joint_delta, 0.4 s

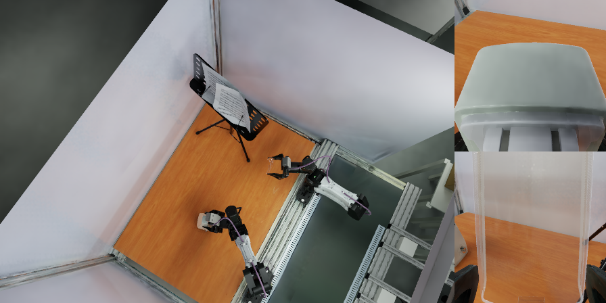R joints -8 24 10 14 -36 -1, 254 -244 238, 89 46 0, 46 -89 0, 75. L joints -39 101 56 0 -53 -35, 403 150 136, 83 35 -43, 36 -93 -6, 63. Camera 284 131 1734, 13 -21 -97, -86 -51 0

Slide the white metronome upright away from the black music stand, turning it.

R500500500500500500495 L561430457480438464495
